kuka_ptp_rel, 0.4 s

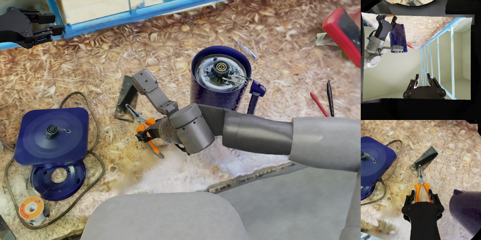R joints 91 27 -98 -104 127 34 -49, 457 61 39, 46 36 -81, 63 -78 1, 49. L joints -115 73 95 -87 99 -33 49, 510 233 333, 52 -78 -34, 84 55 0, 29. Camera 19 6 803, 52 -2 -85, 0 -100 3

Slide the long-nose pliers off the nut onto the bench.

R: PTP_REL {A1 -1.89, A2 -3.13, A3 2.65, A4 -0.64, A5 6.32, A6 -3.70, A7 -10.63}
R: GRIP(31.9)
L: GRIP(30.0)
